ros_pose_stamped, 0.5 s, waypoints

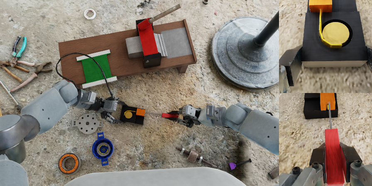R 350 -127 43, 18 80 -57, 98 -22 0, 18. L 374 53 16, -16 -74 -65, -97 22 -2, 70. Camera 104 7 1197, 29 -2 -96, -5 -100 0
right_pose: {position: {x: 0.3505, y: -0.1265, z: 0.0429}, orientation: {x: -0.691, y: -0.554, z: -0.363, w: 0.290}}
right_gripper: {position: 0.0178}
left_pose: {position: {x: 0.3736, y: 0.0530, z: 0.0157}, orientation: {x: 0.564, y: -0.712, z: 0.266, w: 0.322}}
left_gripper: {position: 0.0701}

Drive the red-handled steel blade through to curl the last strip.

right_pose: {position: {x: 0.3498, y: -0.1207, z: 0.0306}, orientation: {x: -0.691, y: -0.555, z: -0.362, w: 0.291}}
right_gripper: {position: 0.0003}
left_pose: {position: {x: 0.3684, y: 0.0607, z: 0.0090}, orientation: {x: 0.569, y: -0.713, z: 0.257, w: 0.318}}
left_gripper: {position: 0.0289}
